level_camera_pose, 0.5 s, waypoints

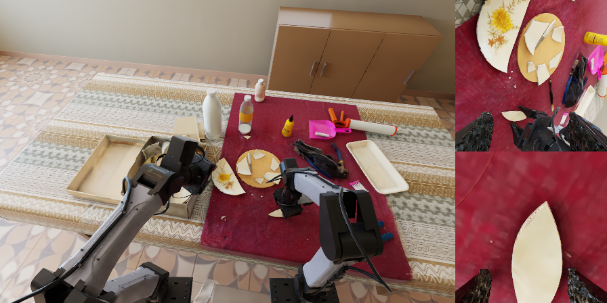R 223 806 360, 0 100 2, 30 2 -95, 58. L -52 585 384, 43 73 53, 46 -68 57, 56. Camera 820, 1 78 63, 100 -1 0
R556701340500600502530502405058 L487646346543573553546432557056

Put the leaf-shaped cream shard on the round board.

R557702340500600501530501405018 L487646346543573553545432557057
